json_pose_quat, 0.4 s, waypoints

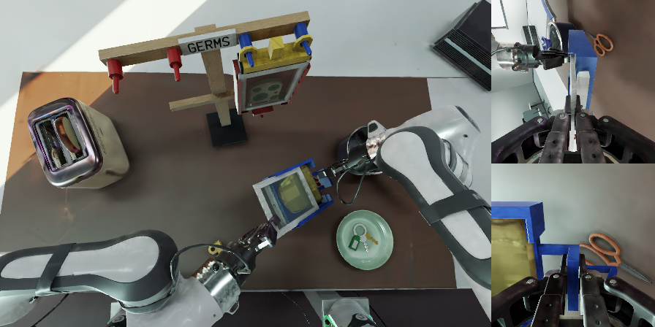R 536 -259 109, -23 49 -84, 35 -76 -54, 12. L 407 -77 242, 55 -66 -51, -23 46 -85, 6. Camera 470 4 763, 15 -2 -99, 0 -100 2
{"right": {"position": [0.536, -0.259, 0.109], "rotation": [0.276, -0.937, -0.204, 0.061], "gripper": 0.012}, "left": {"position": [0.407, -0.077, 0.242], "rotation": [0.195, -0.248, 0.833, -0.455], "gripper": 0.006}}

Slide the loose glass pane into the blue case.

{"right": {"position": [0.537, -0.259, 0.109], "rotation": [0.277, -0.937, -0.203, 0.063], "gripper": 0.000}, "left": {"position": [0.410, -0.085, 0.239], "rotation": [0.199, -0.248, 0.829, -0.459], "gripper": 0.000}}
